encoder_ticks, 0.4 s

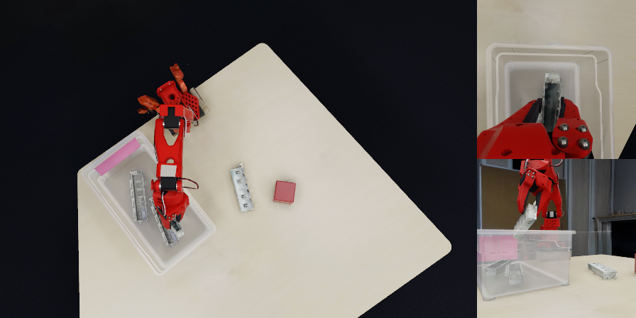R joints 35 8 -11 70 -47, 222 -167 151, 33 -23 -91, 5 -96 26, 19. Camera 378 -87 1436, -15 10 -98, 56 83 0
2441,2140,1920,2842,1517,19

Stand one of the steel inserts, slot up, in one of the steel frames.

2480,2399,1685,2940,1418,2
